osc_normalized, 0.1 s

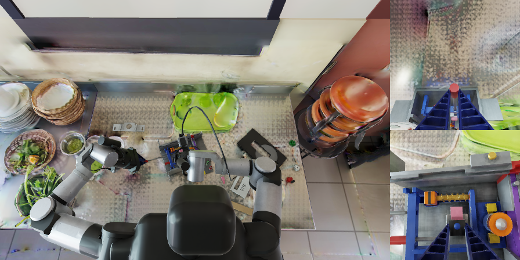R 410 42 56, 50 26 -83, 33 -94 -9, 22. L 368 238 60, 14 -38 -91, 94 34 0, 12. Camera 44 -2 1171, 41 -2 -91, 0 -100 2

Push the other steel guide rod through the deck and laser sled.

[0.000, 0.000, 0.000, 0.000, 0.000, 0.000, 0.64, 0.003, -0.009, -0.003, 0.000, 0.000, 0.000, 1.00]
